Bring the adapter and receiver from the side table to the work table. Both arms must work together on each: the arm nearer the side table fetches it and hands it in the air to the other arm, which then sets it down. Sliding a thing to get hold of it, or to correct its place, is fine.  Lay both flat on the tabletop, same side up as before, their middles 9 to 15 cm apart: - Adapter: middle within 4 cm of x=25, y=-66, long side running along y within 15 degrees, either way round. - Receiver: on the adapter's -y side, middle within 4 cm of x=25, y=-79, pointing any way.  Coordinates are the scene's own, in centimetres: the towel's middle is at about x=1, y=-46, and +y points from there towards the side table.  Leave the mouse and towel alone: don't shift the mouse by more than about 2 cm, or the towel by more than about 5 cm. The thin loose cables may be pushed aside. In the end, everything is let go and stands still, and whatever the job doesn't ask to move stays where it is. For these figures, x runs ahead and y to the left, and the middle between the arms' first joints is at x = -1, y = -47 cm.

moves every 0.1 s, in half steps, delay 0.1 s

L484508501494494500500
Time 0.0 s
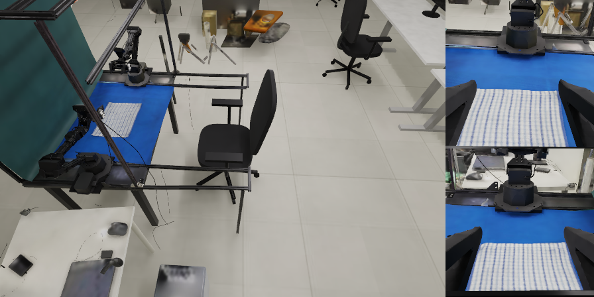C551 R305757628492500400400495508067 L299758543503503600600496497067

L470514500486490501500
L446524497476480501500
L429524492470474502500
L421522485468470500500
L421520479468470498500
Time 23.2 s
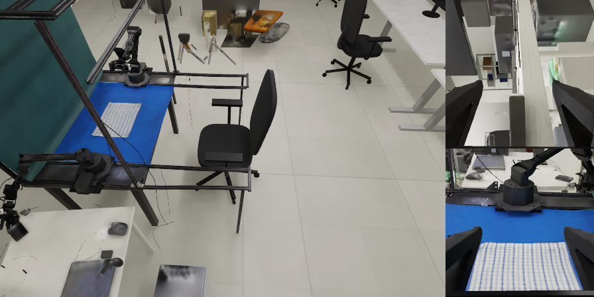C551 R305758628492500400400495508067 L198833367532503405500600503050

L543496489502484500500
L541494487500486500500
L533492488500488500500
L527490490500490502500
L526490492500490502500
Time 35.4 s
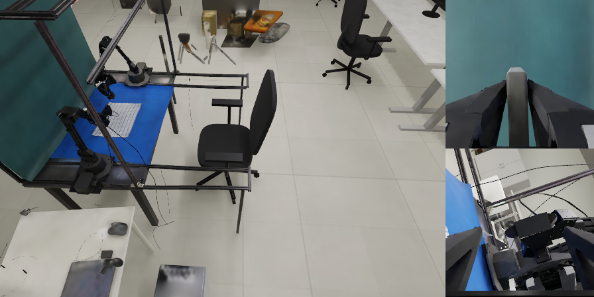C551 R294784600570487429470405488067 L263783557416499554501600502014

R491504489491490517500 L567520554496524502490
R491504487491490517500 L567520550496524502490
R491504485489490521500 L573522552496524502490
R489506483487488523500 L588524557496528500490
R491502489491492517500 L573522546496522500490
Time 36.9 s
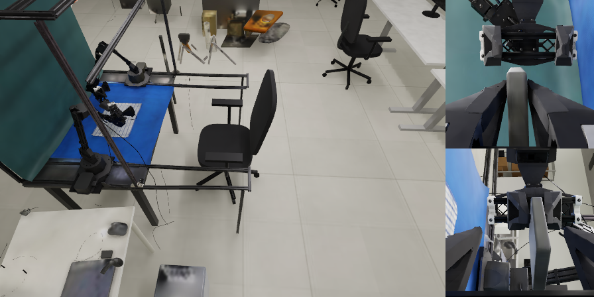C551 R290792594582500443498400499067 L302789578448500585501600501014

R502486498 L545518515498512502490
R500486500 L547518513496512502490
R500490500 L545518511496512502490
R500494500 L541518512498510502490
L537518510498508502490
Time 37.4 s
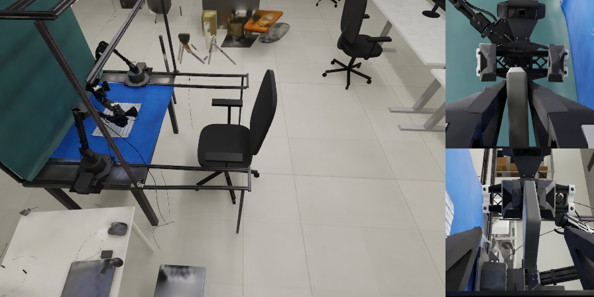C551 R290790594582499443499400500067 L307789580452500588501600501014

L537518510498508502490
L537516510498508502490
L535516510498508502490
L529516508496508502490
L522516507496506502490
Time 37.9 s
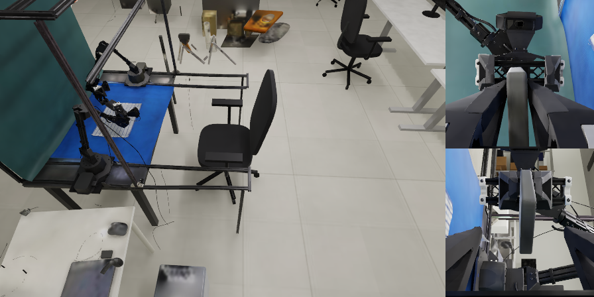C551 R290790594582499443499400500067 L311790581455500589501600501014

L518516505
L518514505
L518512505
L516512503
L510506501
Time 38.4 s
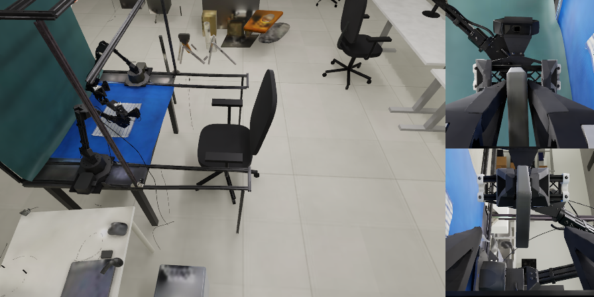C551 R290790594582499443499400500067 L312791581456500590500600500014

L504506502
hold
hold
hold
hold
R511502489500500500474
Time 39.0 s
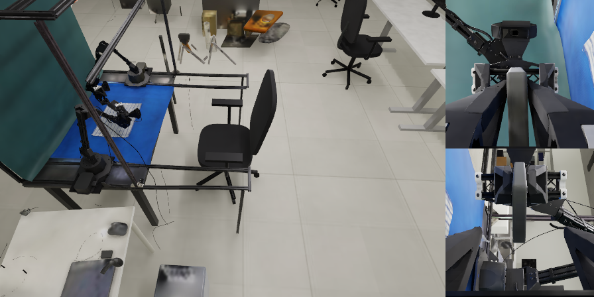C551 R290790594582499443499400500067 L313792581457501590499600499014

R527502478500500498474
R538502470500500500485
R540502470
R532506474
R519504485
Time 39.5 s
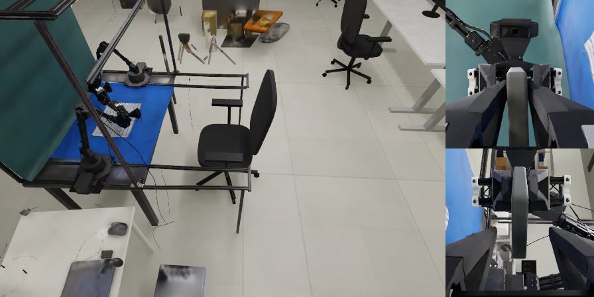C551 R297790588582500443500400500042 L313792581457501590499600499014

R513504487
R511504487
R511506487
R513504487
R513504487
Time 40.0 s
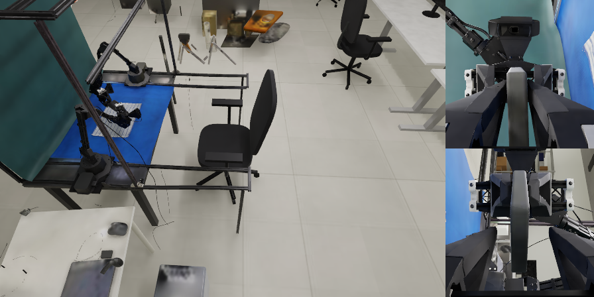C551 R300790586582500443500400500042 L313792581457501590499600499014

R511504485
R509504487
R506504492
R500504494
R498506496502500498460
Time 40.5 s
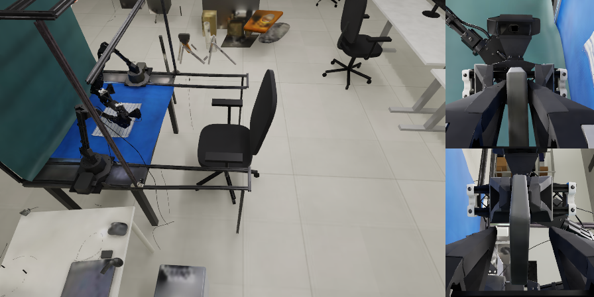C551 R302790585582500443499400500042 L313792581457501590499600499014

R498506496500500498460
R498506496500500500472
R498504494500500498487
R498502496500500500487
R498502496500502500487
